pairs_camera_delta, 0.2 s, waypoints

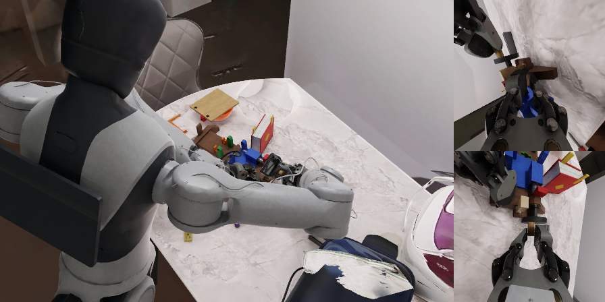R 183 76 1764, -35 -9 93, 53 -84 11, 14. L 96 88 1791, 74 14 66, -51 75 42, 0. Camera 1398, 0 -69 -72

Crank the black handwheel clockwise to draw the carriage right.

R: position x=+1 y=-1 z=-1 rotation rx=-0.4 ry=+0.5 rz=+0.4 grip=-14 | L: position x=-4 y=+2 z=+3 rotation rx=+0.3 ry=+0.1 rz=+0.4
